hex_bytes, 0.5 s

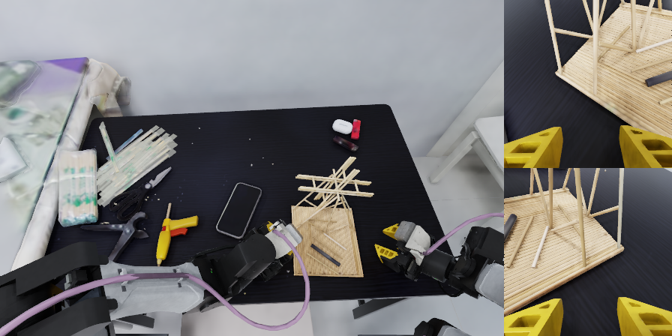R 286 659 224, -66 44 61, 59 -20 78, 37. L 43 654 230, 57 55 61, 60 24 -76, 39. Camera 712, -3 83 55, 100 3 0

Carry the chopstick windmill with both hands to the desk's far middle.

8607A6A107C47EC82D9EA8C58499D87E580F81FA81
